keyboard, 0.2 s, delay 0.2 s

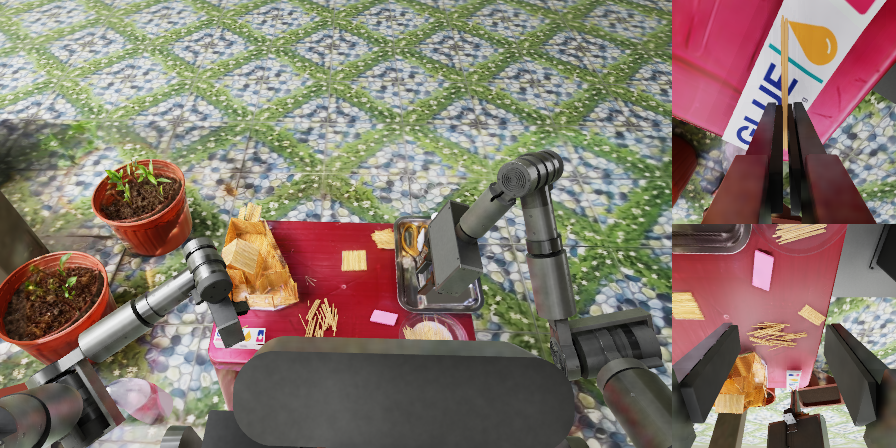R 170 758 501, -34 94 2, -3 1 -100, 42. L -244 936 481, -1 100 0, 47 1 -88, 2. Camera 987, 0 76 65, 100 0 0

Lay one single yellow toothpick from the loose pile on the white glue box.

L> a2 f12 s1 x2
